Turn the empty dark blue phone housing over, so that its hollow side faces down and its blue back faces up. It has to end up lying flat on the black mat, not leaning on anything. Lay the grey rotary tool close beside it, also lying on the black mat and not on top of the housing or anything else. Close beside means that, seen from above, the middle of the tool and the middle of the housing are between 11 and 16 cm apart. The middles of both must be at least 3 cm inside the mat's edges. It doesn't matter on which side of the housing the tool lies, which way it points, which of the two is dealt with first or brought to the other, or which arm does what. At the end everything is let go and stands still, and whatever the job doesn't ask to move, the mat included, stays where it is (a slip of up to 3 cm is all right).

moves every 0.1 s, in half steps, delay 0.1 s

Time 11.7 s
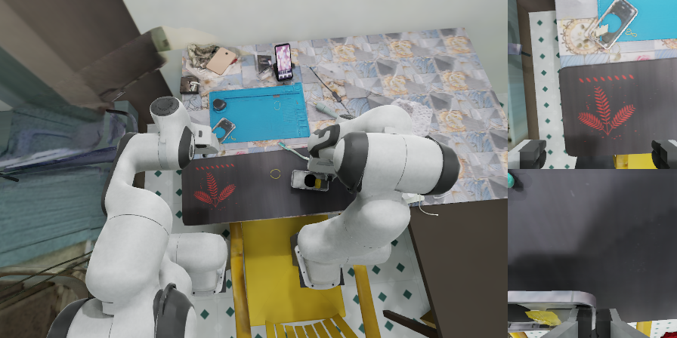C571 R571761333496586449600502494003e561618295 L440707336499600496600501503078e444617224

R471468557530450497497
R469470553532450500497
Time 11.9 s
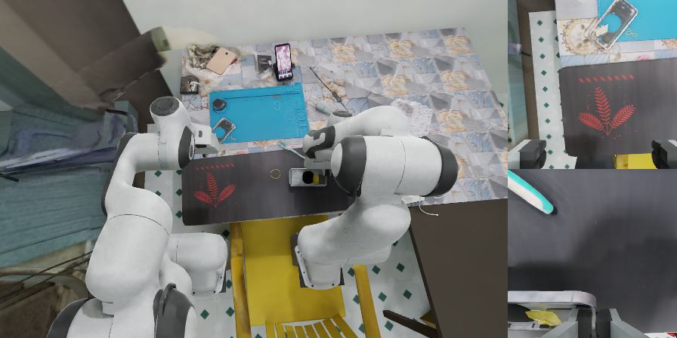C571 R568760338501590455600501505003e560617293 L440707336499600496600501503078e444617224

R470470547534452502497
R470470541534454506497
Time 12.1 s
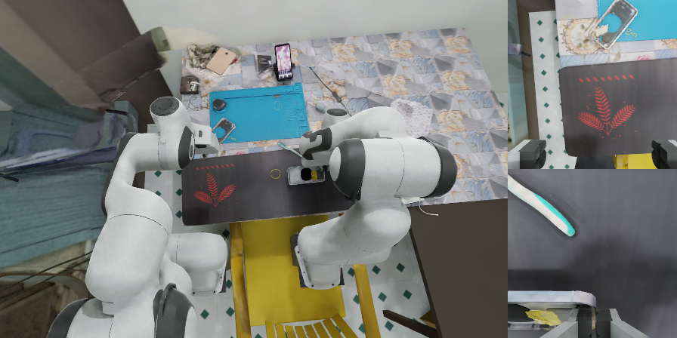C571 R566760343505593464599501517003e559616292 L440707336499600496600501503078e444617224

R470468537536454508497
R472466531536456508497
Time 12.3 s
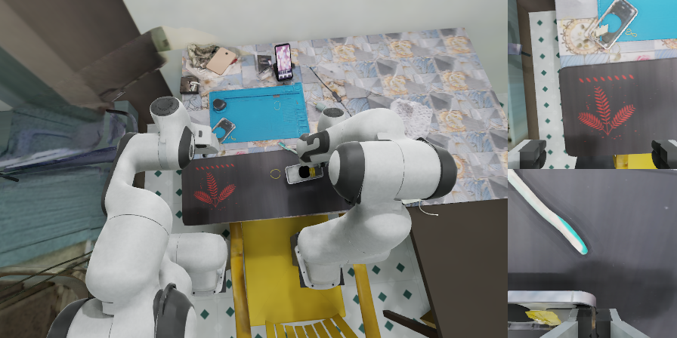C571 R564759347506596473596502527003e558616291 L440707336499600496600501503078e444617224

R473466527538456510497
R473468519537458512497
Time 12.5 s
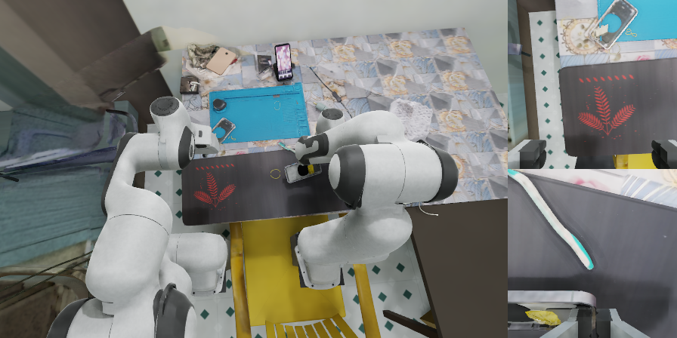C571 R563758350506598480594502534003e558615289 L440707336499600496600501503078e444617224

R473468515537460516497
R472470507537464520497
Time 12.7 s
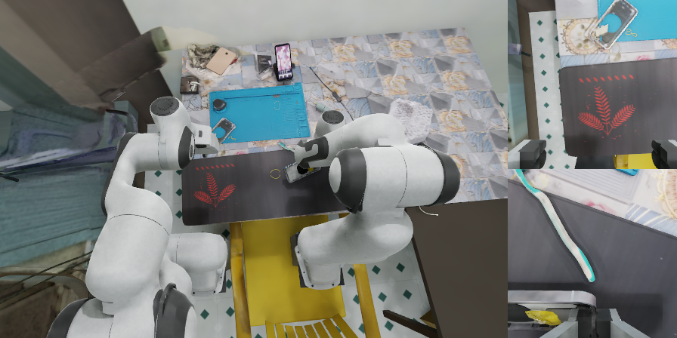C571 R561757353503600493589500546003e558615287 L440707336499600496600501503078e444617224

R472470505537464522497
R472470499537466524497
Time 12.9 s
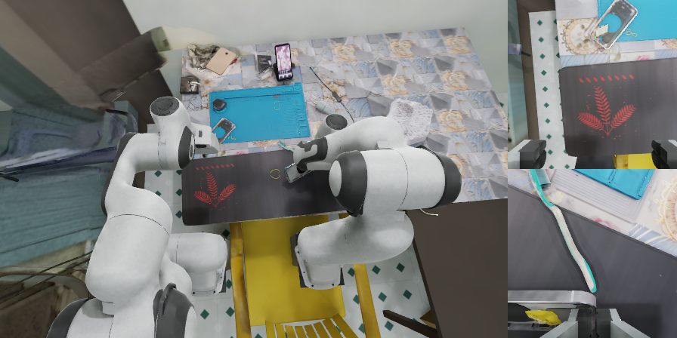C571 R560756354497600502585501553003e557614286 L440707336499600496600501503078e444617224

R472472495537466524497
R472472493539466528497
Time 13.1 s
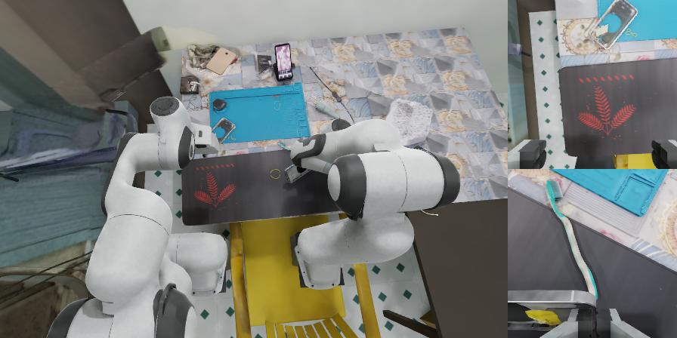C571 R559755354491599510581501558003e556614285 L440707336499600496600501503078e444617224

R470474493541464530497
R470476493544464536497
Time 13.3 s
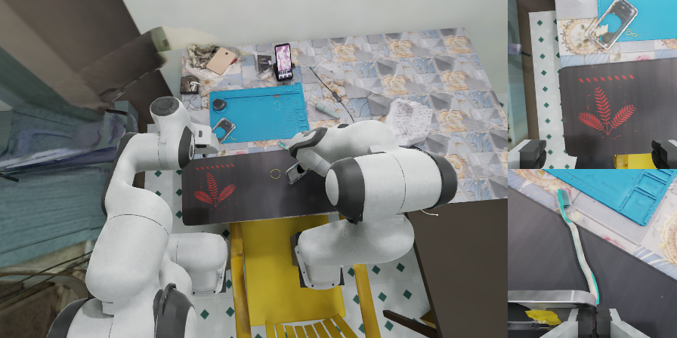C571 R559754353486598515578501563003e555614284 L440707336499600496600501503078e444617224

R468478496548464540497
R464484500552464549497
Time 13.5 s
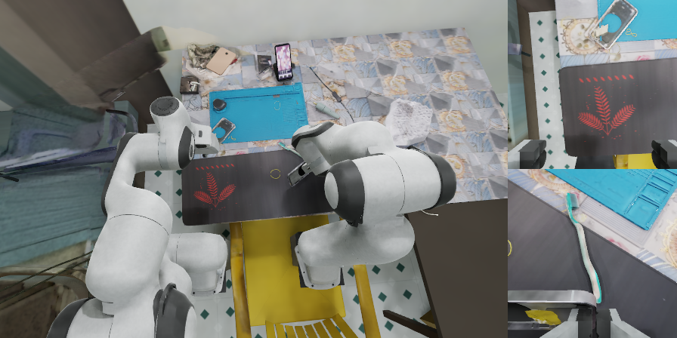C571 R559754351481596520574501567003e555614284 L440707336499600496600501503078e444617224

R464486504553464555497
R470490509557466557497
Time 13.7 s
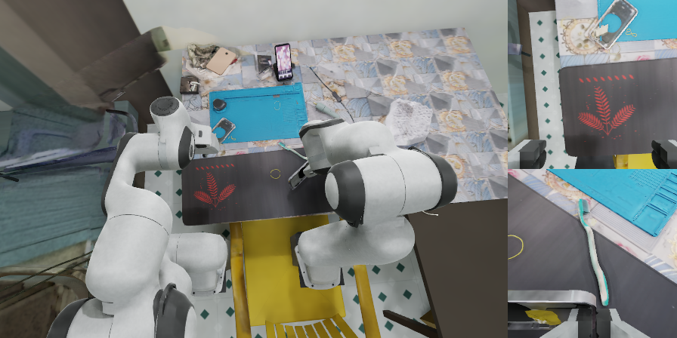C571 R557755349471592525569503572003e556614283 L440707336499600496600501503078e444617224

R479492511557470557497
R492498510554476553497
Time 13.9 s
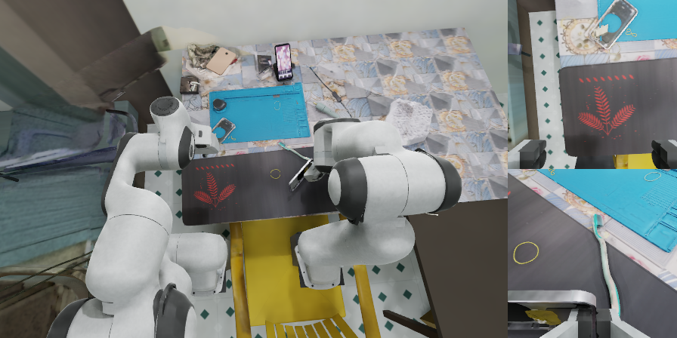C571 R555756349455583533563503578003e558614284 L440707336499600496600501503078e444617224

R496506502546480550497
R494516498540482550497
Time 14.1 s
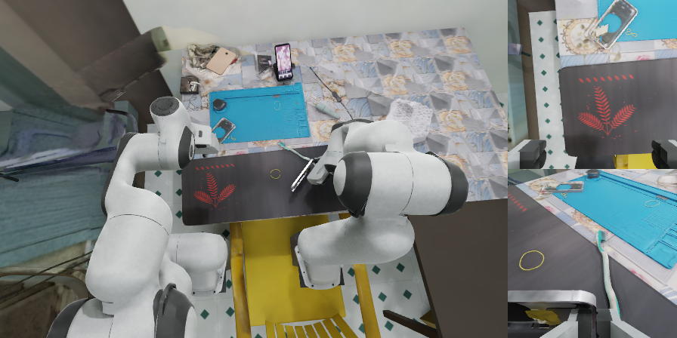C571 R556756348444573539559501581003e561615286 L440707336499600496600501503078e444617224

R494520498536484548497
R494516500526488535497
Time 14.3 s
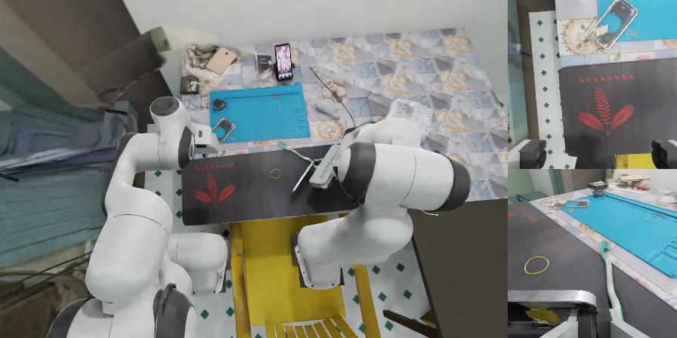C571 R556758347436563544556500583003e564616291 L440707336499600496600501503078e444617224

R498516504521488531497
R496512510519486529497
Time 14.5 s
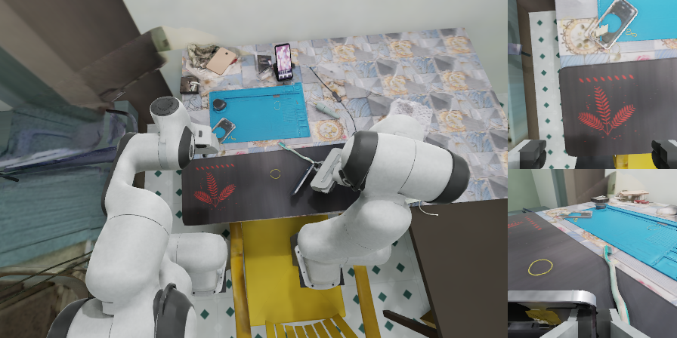C571 R556760346432558545556500583003e566618295 L440707336499600496600501503078e444617224

R495508512519486527497
R498508510519488527497
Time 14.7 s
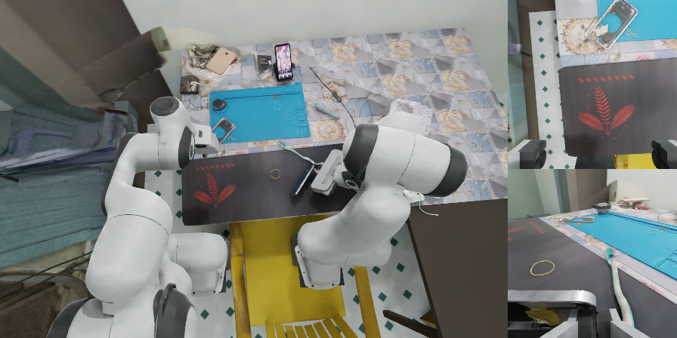C571 R556761345428552546554501584003e568621300 L440707336499600496600501503078e444617224

R500504508515490521497
R498504508511490517497
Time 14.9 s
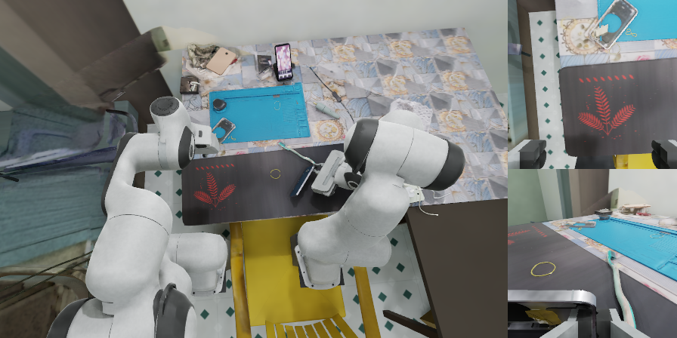C571 R556763345425548547553501585003e569623303 L440707336499600496600501503078e444617224

R498504510509492512497
R496506510508492508497
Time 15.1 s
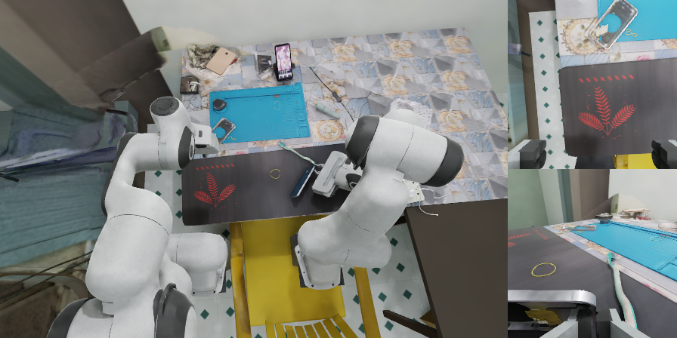C571 R557763345424544547553501585003e571625306 L440707336499600496600501503078e444617224

R496506510506492506497
R496504510504492504497
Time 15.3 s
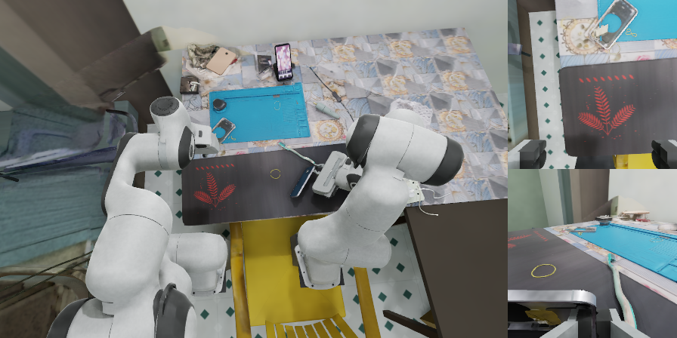C571 R557764345423543548553500585003e571625306 L440707336499600496600501503078e444617224

R496504510504492504497
R496504510504492504497
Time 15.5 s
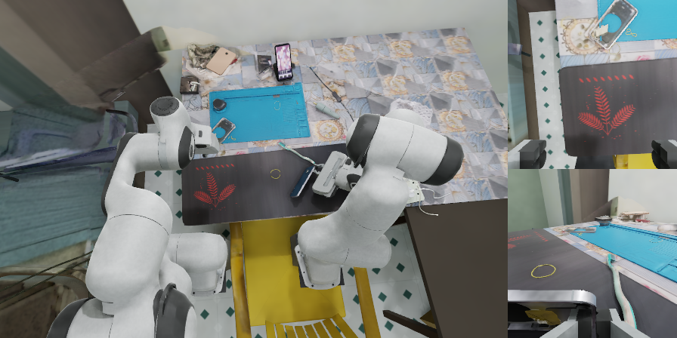C571 R557764345423542548553500585003e572626307 L440707336499600496600501503078e444617224

R496504510504492504497
R496504510504492504497
R496504510504492504497
R496504510504492504497
R496504510504492504497
R496504510504492504497
R496504510504492504497
R496504510504492504497
R496504510504492504497
R496504510504492504540
R496504510504492502540
R496504508504492504540
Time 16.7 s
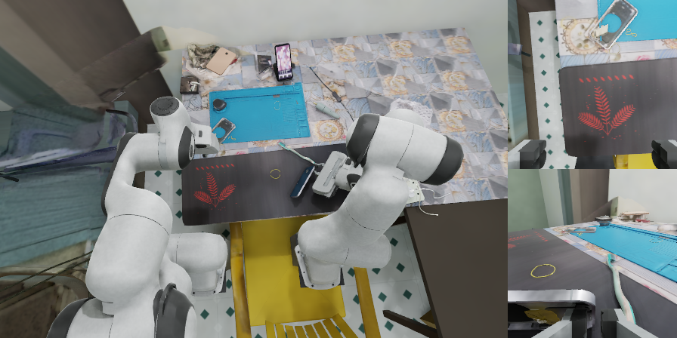C571 R557764345423543548553500585032e572626308 L440707336499600496600501503078e444617224

R494498508504492504534
R492492506504494504518
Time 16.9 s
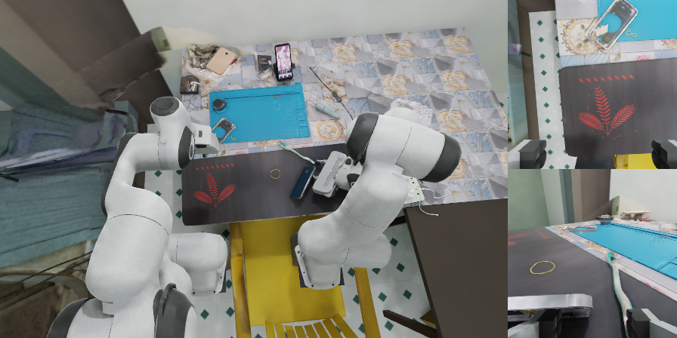C571 R557765346422542547551500586053e572627309 L440707336499600496600501503078e444617224

R494490504502496502509
R496488502
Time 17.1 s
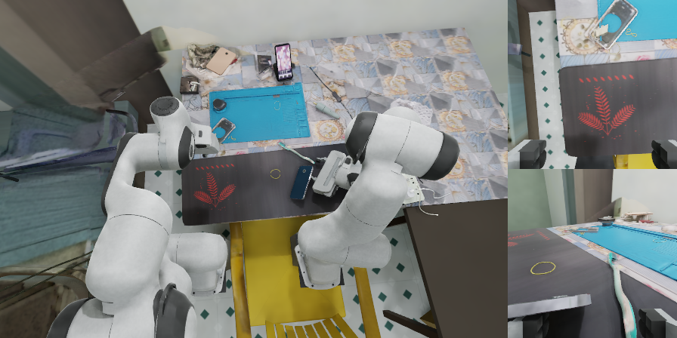C571 R556765346421541545550500587067e572628310 L440707336499600496600501503078e444617224

R498490500
R498490500
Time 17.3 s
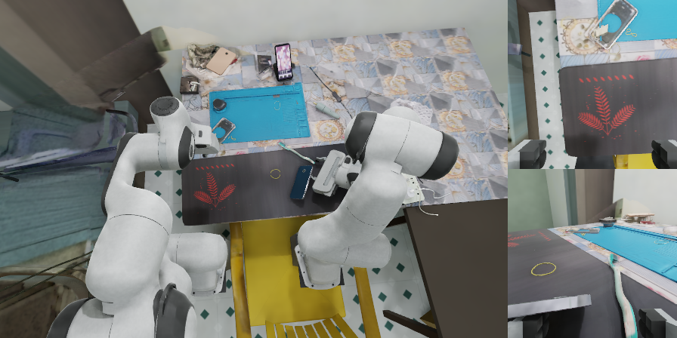C571 R556765346420541545549500587067e572628310 L440707336499600496600501503078e444617224

R510504492496502494500
R521516487493502486500
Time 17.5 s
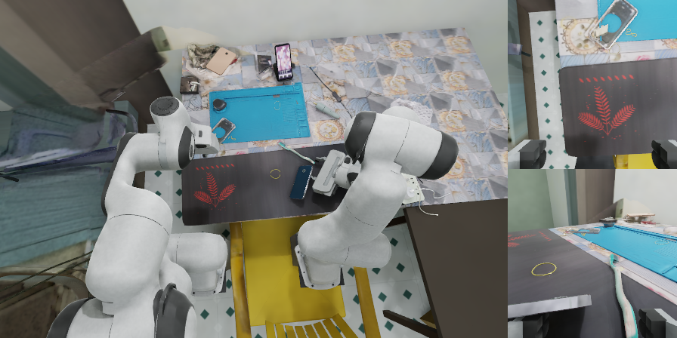C571 R556765346420541545549500587067e572628310 L440707336499600496600501503078e444617224

R527530483487502477500
R527538481483502473500
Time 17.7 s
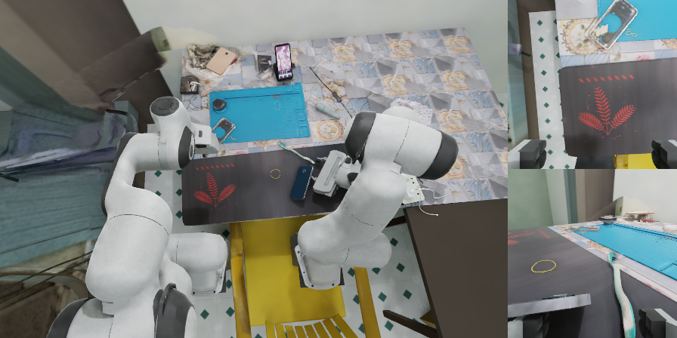C571 R558766346422544545549500587067e571628310 L440707336499600496600501503078e444617224

R521536485481502471500
R517534487481502469500
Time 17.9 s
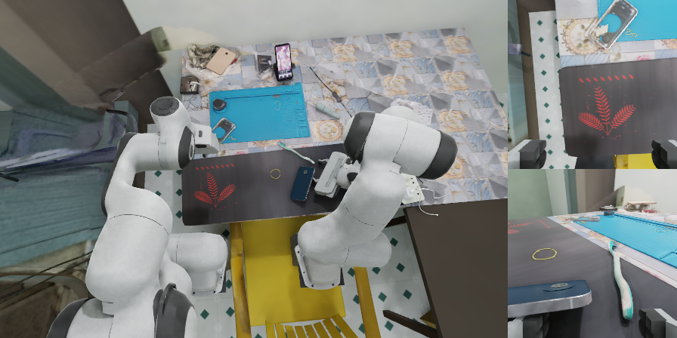C571 R560770344425552542548499588067e571628310 L440707336499600496600501503078e444617224

R523522487483504473500
R529510485485506477500
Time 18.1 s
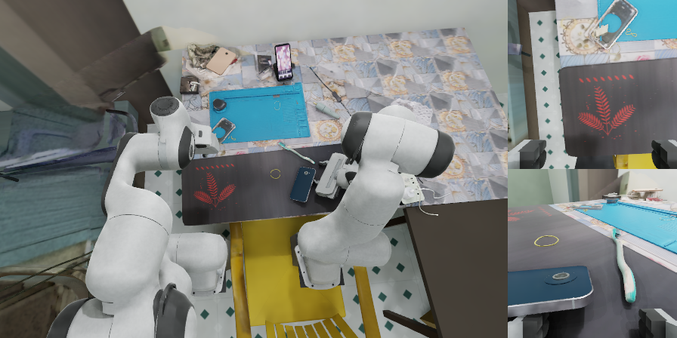C571 R561772343428558538547499588067e569628311 L440707336499600496600501503078e444617224

R539496482491508486500
R547486474494508492500
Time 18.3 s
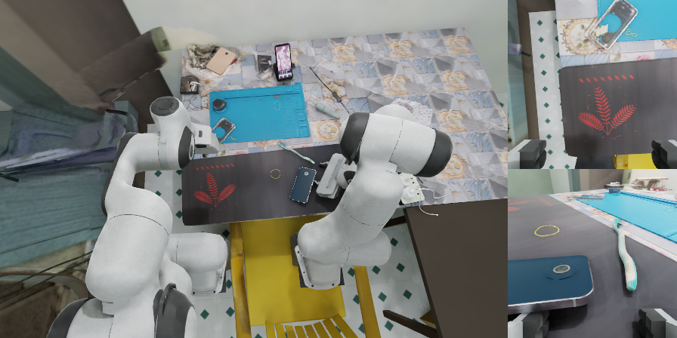C571 R563773342431562537547499588067e569627310 L440707336499600496600501503078e444617224

R550460468494508494500
R548436466496506496500
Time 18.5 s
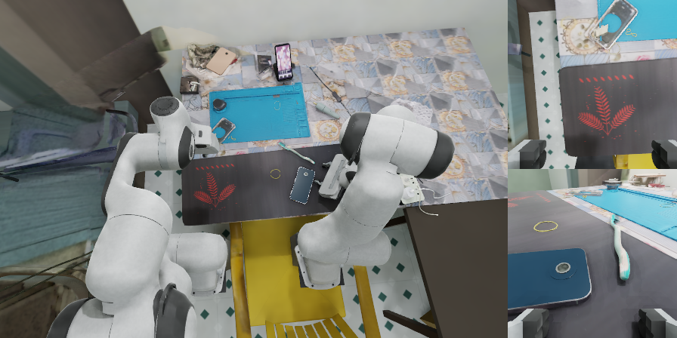C571 R566773341432563537547499588067e569627309 L440707336499600496600501503078e444617224

R539396472496508498500
R533362476498508498500
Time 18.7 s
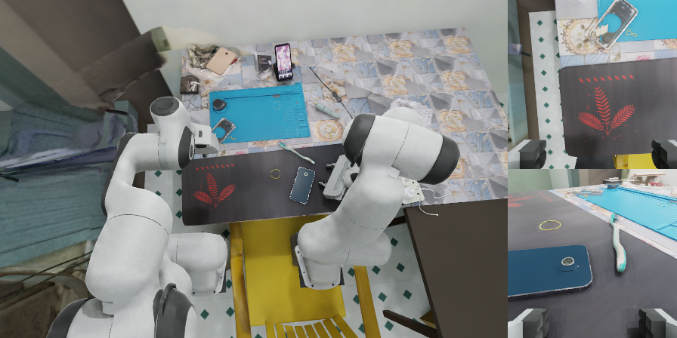C571 R570770339432564536547500589067e570624305 L440707336499600496600501503078e444617224

R519384483500508498500
R509416486502510498500
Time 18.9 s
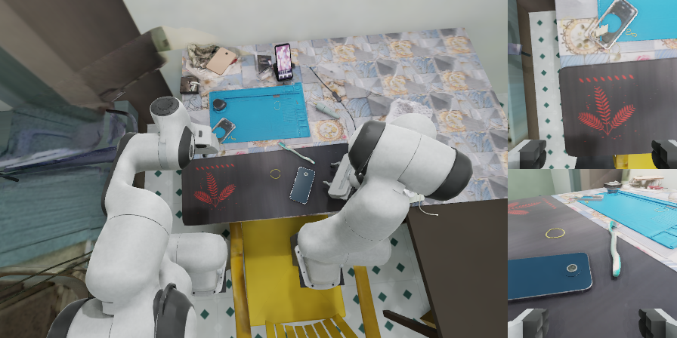C571 R573759338432564535546501589067e570618293 L440707336499600496600501503078e444617224

R499456486502510498500
R497484482498508498500
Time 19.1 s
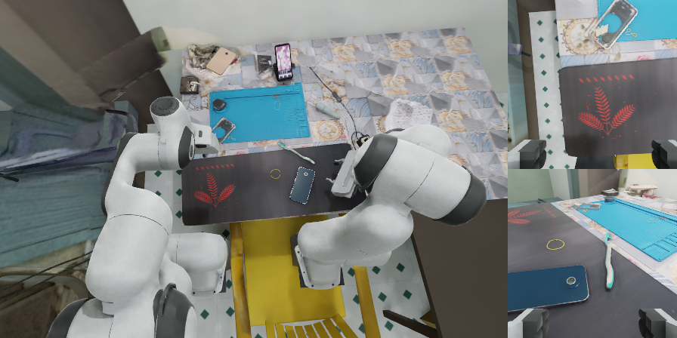C571 R573754339432563538548499588067e569615286 L440707336499600496600501503078e444617224

R501498482496506498500
R505502486494506498500
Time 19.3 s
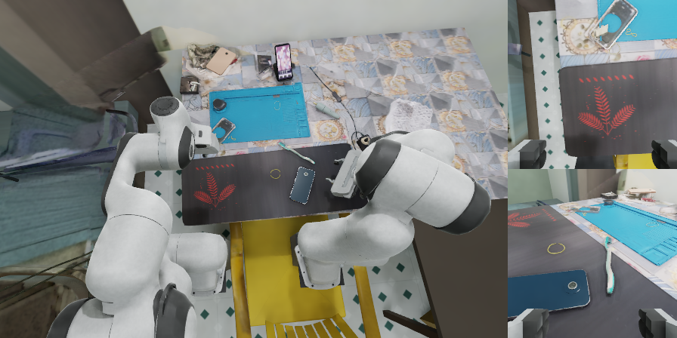C571 R572754338432563538548499588067e569615284 L440707336499600496600501503078e444617224

R504500490496504498500
R504498496
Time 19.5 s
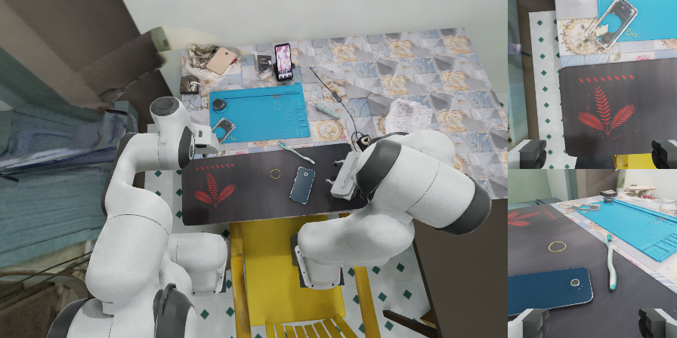C571 R573754337433564538549500587067e569614283 L440707336499600496600501503078e444617224

R500496500
R498496502
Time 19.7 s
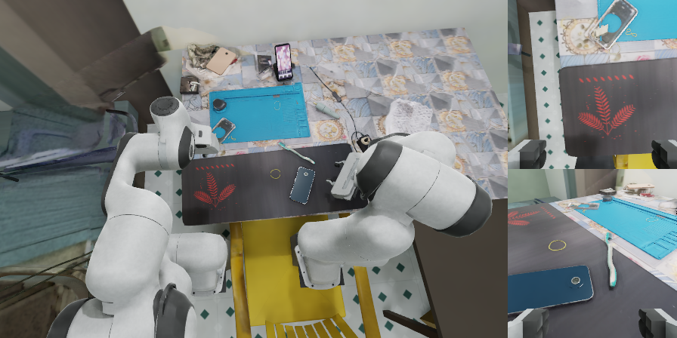C571 R573754336434564538550500587067e569614282 L440707336499600496600501503078e444617224

hold
hold
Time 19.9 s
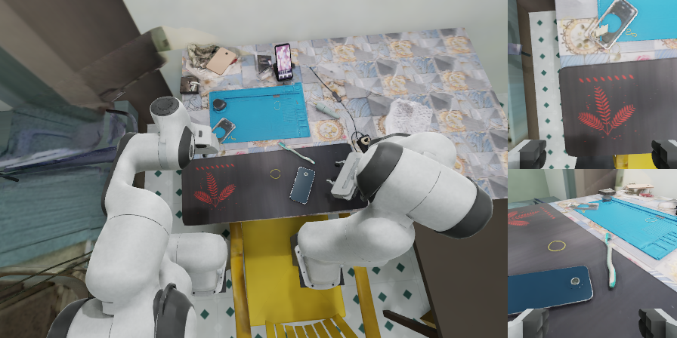C571 R573754337434564538550500587067e569614282 L440707336499600496600501503078e444617224

hold
hold
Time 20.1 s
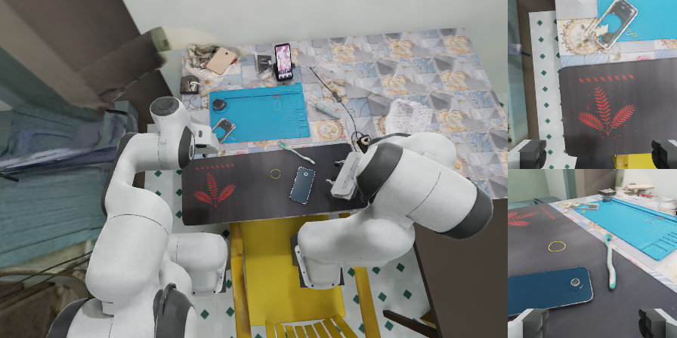C571 R573754337434564538550500587067e569614282 L440707336499600496600501503078e444617224

hold
R503500526498500496491
R505496552494502492491
R506492580493502488500
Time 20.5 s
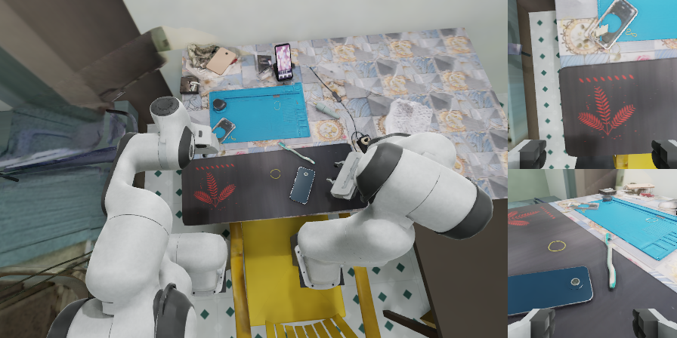C571 R573754337434565538550500587056e569614282 L440707336499600496600501503078e444617224

R505488602493502486500
R501490610493502486500
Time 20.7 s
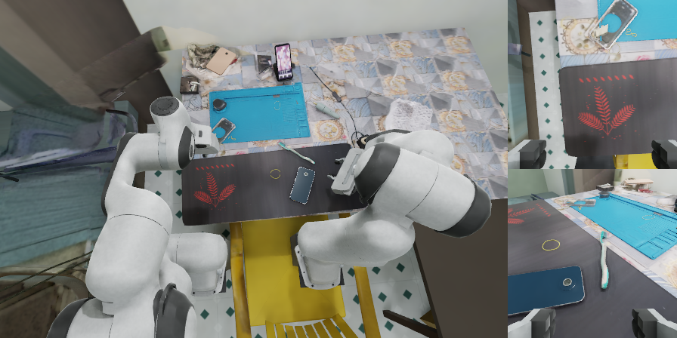C571 R574753342436568537550500587057e568614282 L440707336499600496600501503078e444617224

R499494612491502486500
R501500612491502486500
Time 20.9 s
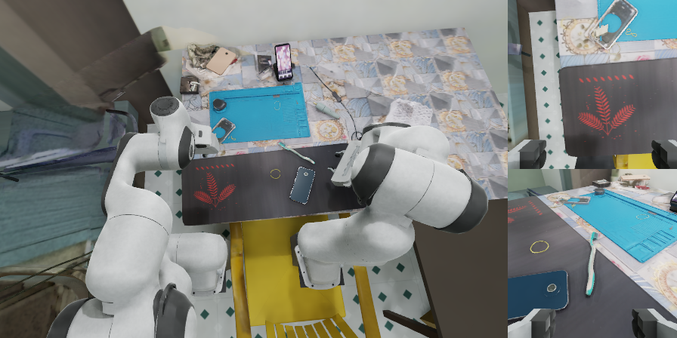C571 R574750351440571536550499586057e567614283 L440707336499600496600501503078e444617224

R501506608489502485500
R503512608489502485500
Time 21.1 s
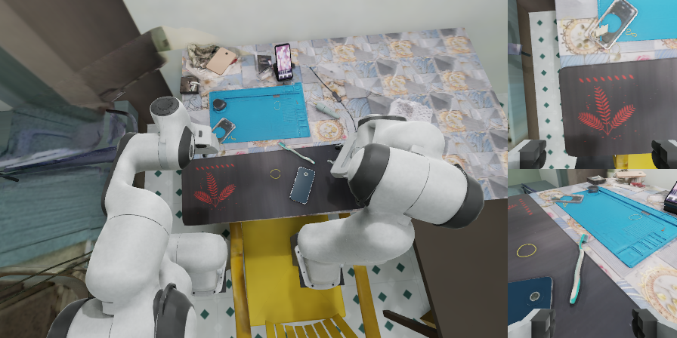C571 R575748358443574535552499586057e566614285 L440707336499600496600501503078e444617224

R503516610487500485500
R503518608487500485500
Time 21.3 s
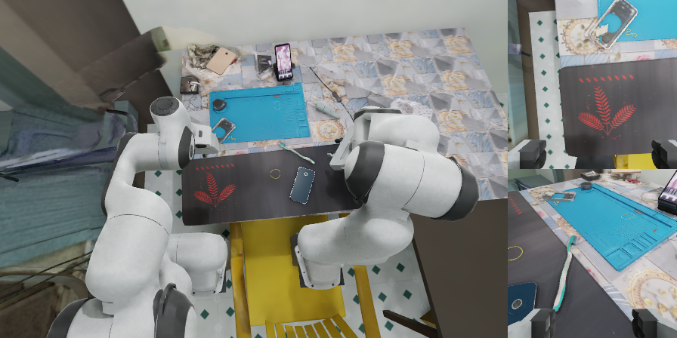C571 R575747365446577534552499585057e565615288 L440707336499600496600501503078e444617224

R505520610487500485500
R505522612487500485500
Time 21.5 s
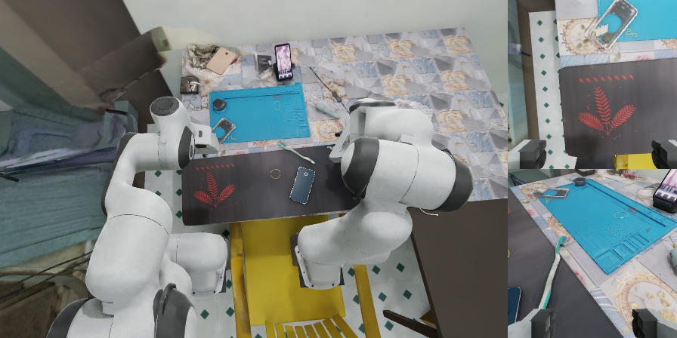C571 R575747372449579533553499585057e564616291 L440707336499600496600501503078e444617224

R503522610487500485500
R503526612487500485500
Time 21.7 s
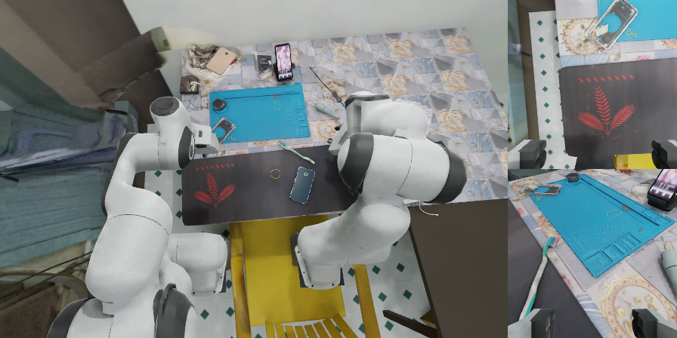C571 R576746379452582531553499585057e563618295 L440707336499600496600501503078e444617224

R503528612487500485500
R501530612487500485500
